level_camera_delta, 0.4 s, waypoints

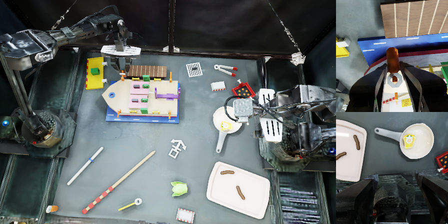R 270 665 207, -17 99 2, 5 -1 100, 57. L -185 815 480, -2 94 -35, 100 -1 -7, 18. Camera 899, 0 94 35, 100 0 0

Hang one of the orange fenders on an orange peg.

R500500500500500500501 L501500500500500500514
